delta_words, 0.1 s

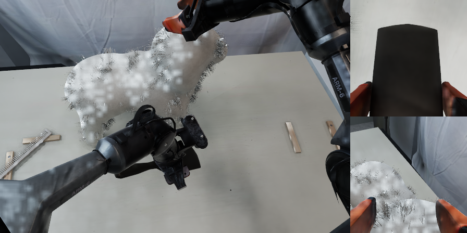R 15 291 437, -75 50 43, 46 -7 89, 59. L 13 588 263, 18 96 20, 40 11 -91, 68. Camera 701, 3 83 56, 100 -3 0

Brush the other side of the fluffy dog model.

R right 1 down 1 away 4 tipaway 1 tipright 1 open 1 L right 9 up 40 away 23 tipaway 15 cw 17 tipleft 9 close 40
